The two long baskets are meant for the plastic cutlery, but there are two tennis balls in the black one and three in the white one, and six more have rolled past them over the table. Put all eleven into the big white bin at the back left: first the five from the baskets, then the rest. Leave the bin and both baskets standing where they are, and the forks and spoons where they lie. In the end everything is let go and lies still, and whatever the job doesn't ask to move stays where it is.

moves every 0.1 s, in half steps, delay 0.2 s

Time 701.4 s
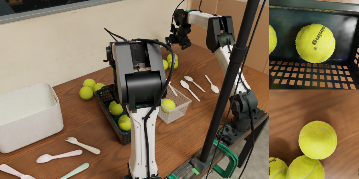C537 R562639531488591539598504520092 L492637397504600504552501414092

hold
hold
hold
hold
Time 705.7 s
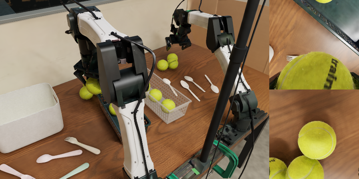C537 R562639531488591539598504520092 L463612397501600508594502465065

L329492501518424515490
L328494497523426518490
L329516501524430519490
L337534498521434518490
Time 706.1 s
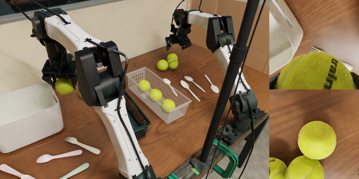C537 R562639531488591539598504520092 L436612398493599514600506506065

L370578498511442507490
L399612496501450496490
L442634497492460488490
L467642496488466483490
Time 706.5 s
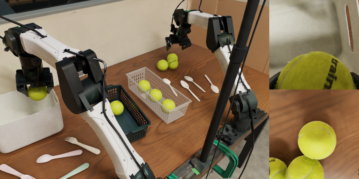C537 R562639531488591539598504520092 L411622398481596520592510539065

L484620495487476487490
L491608492488484489490
L490590491489490493490
L491578492490494495490
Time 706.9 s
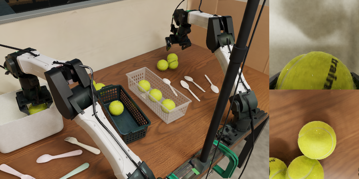C537 R562639531488591539598504520092 L406644399488598513586504551065

L493550492491496499490
L493528492494498500490
L491510492
L489506493
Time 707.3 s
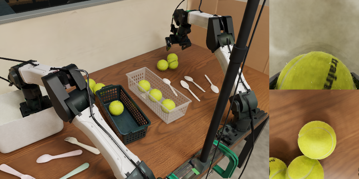C537 R562639531489591539598504520092 L407655399492599509585502553065

L489506493
L489506493
L490504495497498503514
L492502496499498503513
L491498499499498504512
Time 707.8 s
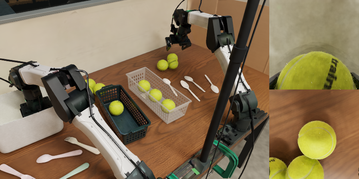C537 R562639531489591539598504520092 L407656398492599508585503553065

L494496500
L496496499
L500496500
L500462500506500504500
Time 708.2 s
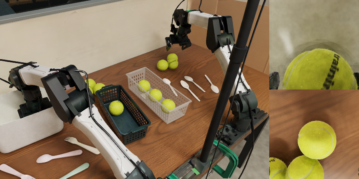C537 R562639531489591539598504520092 L406657398491599507584504554077

L500430500510500509500
L500388500513504519500
L499348503516508528500
L502322499517512538515
L508322493517516543515
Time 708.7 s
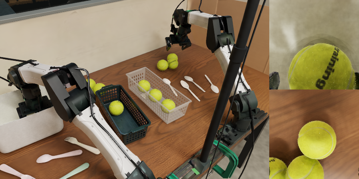C537 R562639531489591539598504520092 L405651397487599509584506554077

L526344472512516540507
L537366454509514539500
L534414463504510524500
L525450479500508513500
